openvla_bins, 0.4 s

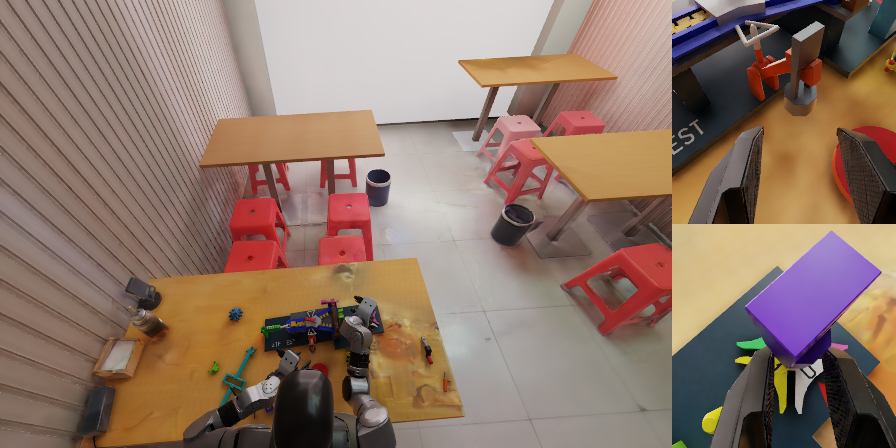R 119 338 1061, 42 6 90, 81 42 -41, 24. L -107 452 971, 52 -20 83, 81 41 -41, 41. Camera 1085, -3 -67 -74

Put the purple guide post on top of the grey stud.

129 129 130 129 127 130 34 128 128 128 128 128 128 126
